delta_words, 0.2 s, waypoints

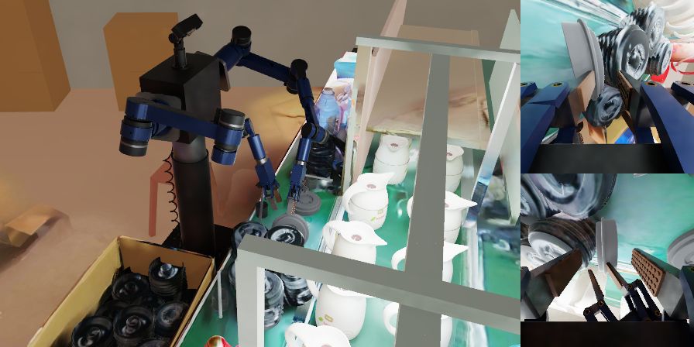R 66 1113 1411, 33 89 -31, 26 23 94, 64. L 118 1124 1384, -22 74 -63, -24 -67 -70, 31. Base. Camera 1283, 0 56 83, 100 0 0

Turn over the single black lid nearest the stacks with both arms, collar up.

R right 8 down 21 near 7 tipaway 0 close 3 L right 0 tipaway 0 close 1 B500500500
